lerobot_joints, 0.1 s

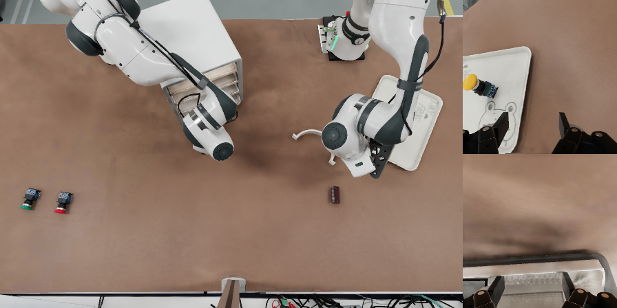R joints 31 58 17 -73 4 82 24, 330 -123 30, -71 -30 -64, 37 -93 2, 74. L joints -30 28 12 -111 33 116 -97, 557 491 109, -7 62 -78, 84 -39 -38, 65. Camera 867 25 1045, -33 -2 -94, 0 100 -3
{"right_j1.pos": 30.5, "right_j2.pos": 57.6, "right_j3.pos": 16.7, "right_j4.pos": -73.2, "right_j5.pos": 3.8, "right_j6.pos": 82.5, "right_j7.pos": 23.8, "right_grip.pos": 83, "left_j1.pos": -30.1, "left_j2.pos": 27.7, "left_j3.pos": 12.5, "left_j4.pos": -110.5, "left_j5.pos": 33.1, "left_j6.pos": 116.0, "left_j7.pos": -96.8, "left_grip.pos": 73}

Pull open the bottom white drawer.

{"right_j1.pos": 31.5, "right_j2.pos": 58.1, "right_j3.pos": 15.8, "right_j4.pos": -70.1, "right_j5.pos": 0.7, "right_j6.pos": 89.4, "right_j7.pos": 22.4, "right_grip.pos": 83, "left_j1.pos": -26.4, "left_j2.pos": 24.2, "left_j3.pos": 9.7, "left_j4.pos": -112.5, "left_j5.pos": 30.9, "left_j6.pos": 120.7, "left_j7.pos": -82.1, "left_grip.pos": 73}
